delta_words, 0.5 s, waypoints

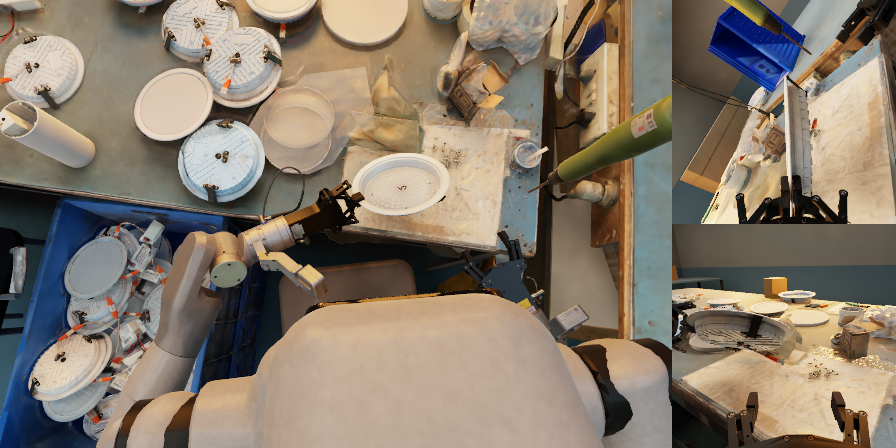R 274 690 81, -46 0 89, 89 0 46, 70. L 40 669 166, 90 8 42, 19 80 -57, 3. Camera 778, 0 98 18, 100 0 0

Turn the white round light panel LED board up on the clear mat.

R right 0 tipaway 0 L right 13 down 31 away 7 tipaway 28 cw 7 tipleft 15 close 3
